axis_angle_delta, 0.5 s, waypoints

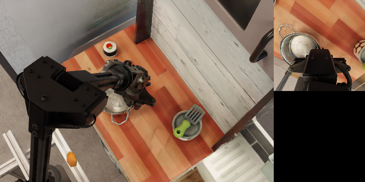R 261 119 35, 2 0 -100, 59 -80 1, 9. Camera 115 -129 848, 19 31 -93, 85 -52 0

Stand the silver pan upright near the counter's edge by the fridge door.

position: -0.2 0.1 -0.6; rotation: -0.05 0.77 -0.64 1.6; gripper: 0.0
